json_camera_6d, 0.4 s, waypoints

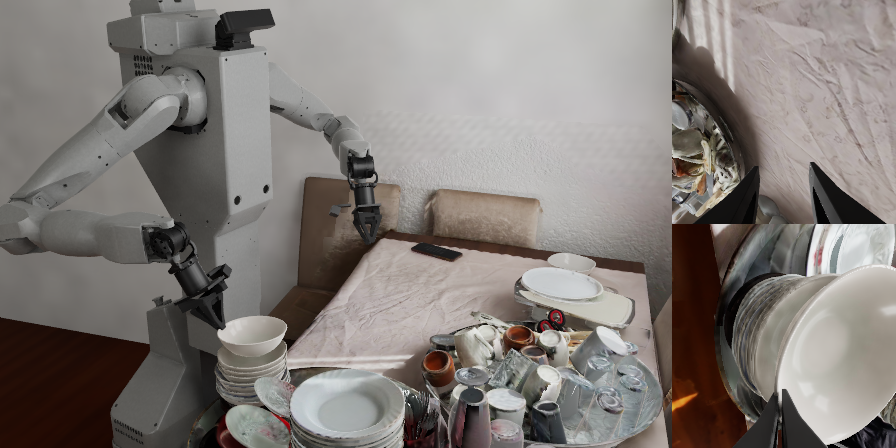R -247 216 1501, 48 87 13, 79 -37 -49, 2. L 94 43 1968, 11 98 -16, -16 18 97, 33. Camera 935, 0 -94 -34
{"right": {"position": [-0.247, 0.216, 1.501], "rotation": [0.375, -0.341, 0.862, 0.791, -0.367, -0.489], "gripper": 0.002}, "left": {"position": [0.094, 0.043, 1.968], "rotation": [-0.981, 0.080, -0.174, -0.158, 0.177, 0.972], "gripper": 0.033}}

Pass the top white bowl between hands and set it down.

{"right": {"position": [-0.241, 0.189, 1.490], "rotation": [0.377, -0.336, 0.863, 0.782, -0.384, -0.491], "gripper": 0.000}, "left": {"position": [0.094, 0.043, 1.968], "rotation": [-0.981, 0.080, -0.174, -0.158, 0.177, 0.971], "gripper": 0.033}}
